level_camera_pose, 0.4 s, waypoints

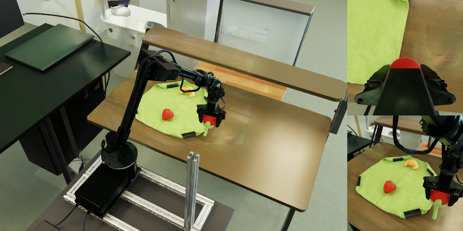R 125 800 803, -1 100 -1, 93 1 -36, 50. Camera 858, 0 70 72, 100 0 0
R531700451499600499593501464050

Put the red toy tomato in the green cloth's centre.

R520698464499600499599501515009
